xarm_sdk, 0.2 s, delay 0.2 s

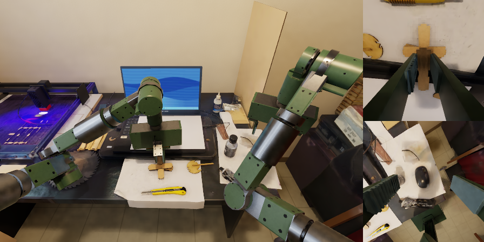R 545 -290 156, 23 -14 -96, -51 -86 0, 86. L 526 76 62, 0 0 -100, -12 99 0, 20. Base. Head 0 40. Camera 137 -1 559, 77 0 -64, -1 -100 0
right.set_servo_cartesian([545.1, -290.5, 156.0, 180.0, -15.7, -30.5])
right.set_gripper_position(850)
left.set_servo_cartesian([525.6, 76.0, 61.6, -180.0, -0.2, -173.3])
left.set_gripper_position(202)
base.move(0.0, 0.0, 0.0)
head.move(0.0, 39.9)

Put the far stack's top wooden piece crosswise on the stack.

right.set_servo_cartesian([545.2, -290.5, 156.0, 180.0, -15.7, -30.5])
left.set_servo_cartesian([506.8, 73.5, 59.5, -180.0, -0.2, -173.4])
left.set_gripper_position(141)
